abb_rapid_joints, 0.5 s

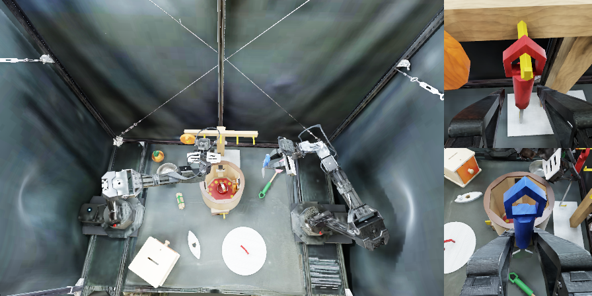R joints -67 -26 23 58 78 -77, 172 -196 350, -12 84 -53, 99 13 -3, 17. L joints 18 17 4 66 65 -101, 313 72 208, 87 1 -49, 1 -100 -1, 37. Camera -204 -17 1252, 44 0 -90, 3 -100 1
T_ROB_R: MoveAbsJ [-66.5,-25.7,23.0,57.6,78.1,-76.9], vmax, fine, tool0;
T_ROB_R: g_MoveTo 17.2;
T_ROB_L: MoveAbsJ [18.2,16.6,3.6,65.8,65.1,-101.1], vmax, fine, tool0;
T_ROB_L: g_MoveTo 37.4;

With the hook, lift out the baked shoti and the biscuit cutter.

T_ROB_R: g_MoveTo 0.0;
T_ROB_L: MoveAbsJ [18.2,16.6,3.4,65.6,65.1,-101.1], vmax, fine, tool0;
T_ROB_L: g_MoveTo 0.0;
